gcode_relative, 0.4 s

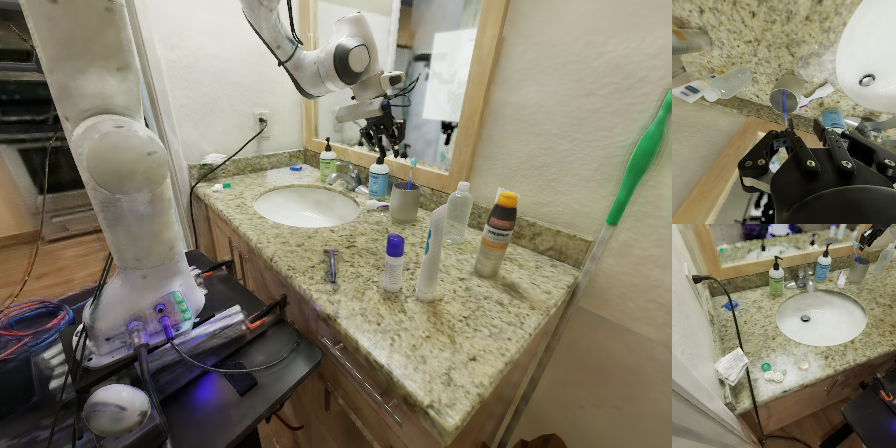R 614 -124 199, 35 -20 -92, -3 98 -22, 41. Camera -101 -568 383, 66 60 -45, 68 -74 1

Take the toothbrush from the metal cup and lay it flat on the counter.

G91 G1 X14.9 Y-8.6 Z-2.7 A-0.9 B-1.5 C0.3 S40.4
